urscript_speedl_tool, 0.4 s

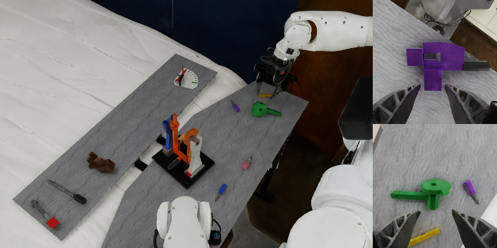R 291 824 811, -21 97 -14, -95 -17 26, 54. L -2 869 269, 0 100 5, -3 5 -100, 36. Camera 1038, 0 78 63, 100 0 0

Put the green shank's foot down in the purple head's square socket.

speedl(in_tool([0.000, 0.000, 0.000, 0.00, 0.00, 0.00]), a=5) # right
rq_move(86) # right
speedl(in_tool([-0.002, -0.002, 0.013, 0.00, 0.00, 0.00]), a=5) # left
rq_move(144) # left
